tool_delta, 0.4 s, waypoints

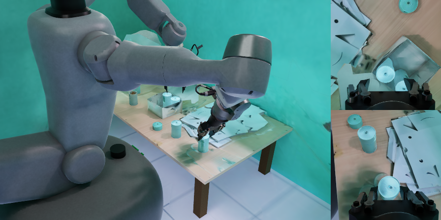R 143 696 988, -21 87 45, 90 -1 44, 41. L 40 652 1285, 3 98 21, -99 0 16, 69. Camera 755, 0 50 86, 100 1 0

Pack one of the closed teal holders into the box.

R514500476501500500459 L473530485500499500499
